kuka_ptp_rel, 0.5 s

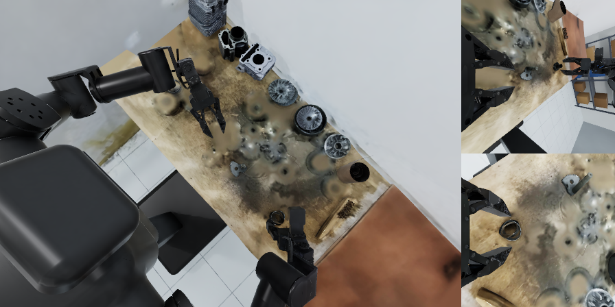R joints 17 -47 0 -128 11 64 59, 322 -335 48, 21 23 -95, 74 -67 0, 71. L joints -19 39 -27 -103 -1 11 -83, 360 76 136, -19 -73 -66, -96 29 -5, 39. Camera 242 -123 912, 13 13 -98, 74 -67 1

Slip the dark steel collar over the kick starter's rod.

R: PTP_REL {A1 -1.79, A2 0.84, A3 2.13, A4 2.17, A5 0.43, A6 -0.71, A7 -0.88}
R: GRIP(21.3)
L: GRIP(39.7)
